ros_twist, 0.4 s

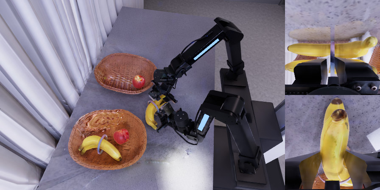R 396 -39 62, 29 27 -92, -73 68 -3, 37. L 386 26 46, 70 -58 -42, 64 77 0, 9. Camera 407 532 958, 7 -55 -83, -99 -13 0

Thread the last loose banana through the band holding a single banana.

right_twist: {linear: {x: 0.001, y: -0.002, z: -0.002}, angular: {x: 0.01, y: -0.01, z: 0.01}}
right_gripper: {position: 0.053}
left_twist: {linear: {x: 0.000, y: 0.000, z: 0.000}, angular: {x: 0.00, y: 0.00, z: 0.00}}
left_gripper: {position: 0.000}
